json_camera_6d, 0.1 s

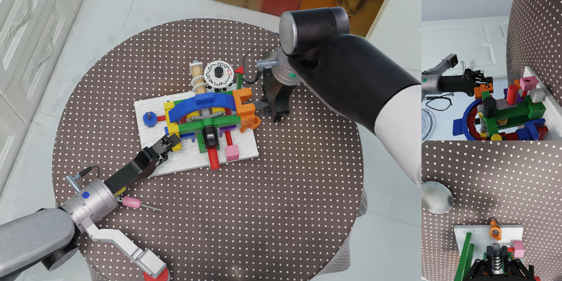R 103 -65 1045, -15 35 93, 19 93 -32, 14. L -67 6 1004, 74 -58 34, -16 34 93, 16. Camera 1075, 0 -32 -95
{"right": {"position": [0.103, -0.065, 1.045], "rotation": [0.970, -0.134, 0.202, 0.194, 0.928, -0.317], "gripper": 0.014}, "left": {"position": [-0.067, 0.006, 1.004], "rotation": [0.649, 0.743, -0.164, -0.156, 0.340, 0.927], "gripper": 0.016}}

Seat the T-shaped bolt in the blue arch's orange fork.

{"right": {"position": [0.104, -0.068, 1.037], "rotation": [0.970, -0.133, 0.202, 0.194, 0.929, -0.317], "gripper": 0.010}, "left": {"position": [-0.067, 0.006, 1.004], "rotation": [0.648, 0.744, -0.165, -0.154, 0.340, 0.928], "gripper": 0.000}}
